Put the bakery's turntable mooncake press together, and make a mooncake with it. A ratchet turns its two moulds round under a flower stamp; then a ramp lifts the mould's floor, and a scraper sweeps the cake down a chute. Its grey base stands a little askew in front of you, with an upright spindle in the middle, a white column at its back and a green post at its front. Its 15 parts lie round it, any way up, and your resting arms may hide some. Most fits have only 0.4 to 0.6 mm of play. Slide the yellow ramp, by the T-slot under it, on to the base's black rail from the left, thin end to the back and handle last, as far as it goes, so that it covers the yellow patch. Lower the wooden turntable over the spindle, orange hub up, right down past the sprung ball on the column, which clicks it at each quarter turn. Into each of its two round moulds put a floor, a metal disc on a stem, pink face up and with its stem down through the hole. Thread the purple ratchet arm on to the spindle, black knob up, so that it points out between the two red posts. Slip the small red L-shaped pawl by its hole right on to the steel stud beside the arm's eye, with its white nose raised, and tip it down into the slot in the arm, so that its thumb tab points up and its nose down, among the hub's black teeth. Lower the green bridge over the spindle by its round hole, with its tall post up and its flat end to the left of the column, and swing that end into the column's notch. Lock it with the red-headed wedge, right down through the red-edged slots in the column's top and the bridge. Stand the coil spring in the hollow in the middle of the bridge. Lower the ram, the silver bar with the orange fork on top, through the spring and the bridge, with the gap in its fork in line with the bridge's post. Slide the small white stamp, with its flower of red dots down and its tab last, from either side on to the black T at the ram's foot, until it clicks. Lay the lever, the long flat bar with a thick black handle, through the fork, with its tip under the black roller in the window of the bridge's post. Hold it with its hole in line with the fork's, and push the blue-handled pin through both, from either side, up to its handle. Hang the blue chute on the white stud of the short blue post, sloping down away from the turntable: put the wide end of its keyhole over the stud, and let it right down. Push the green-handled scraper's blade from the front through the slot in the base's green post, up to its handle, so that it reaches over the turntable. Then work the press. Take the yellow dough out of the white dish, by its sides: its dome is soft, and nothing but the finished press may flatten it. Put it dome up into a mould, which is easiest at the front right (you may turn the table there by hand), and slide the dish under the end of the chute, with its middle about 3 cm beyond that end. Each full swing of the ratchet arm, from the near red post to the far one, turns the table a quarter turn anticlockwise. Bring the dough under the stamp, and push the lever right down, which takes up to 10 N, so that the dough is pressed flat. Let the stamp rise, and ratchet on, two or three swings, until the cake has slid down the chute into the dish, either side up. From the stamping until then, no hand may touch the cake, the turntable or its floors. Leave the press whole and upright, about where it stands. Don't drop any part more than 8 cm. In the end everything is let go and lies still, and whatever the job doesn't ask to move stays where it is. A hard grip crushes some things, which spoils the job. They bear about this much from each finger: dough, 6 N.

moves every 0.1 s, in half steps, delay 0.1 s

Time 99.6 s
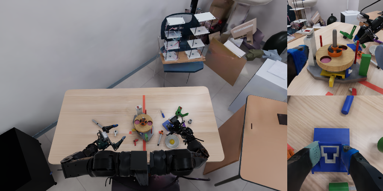C559 R536795372456571555580503560028e565727296 L462757346585496553553499415083e406713286

R495456478495508510490
R480460459487516519490
R480468463489510517490
R480470461489510517490
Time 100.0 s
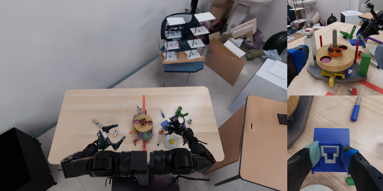C559 R532785367452569554583514555028e570724289 L462757345585496553553499415083e406713286

R476460459487516521490
R478468467491510518490
R478472465489512517490 L510502499514500507493
R474464464485518523490 L520502497527498514493
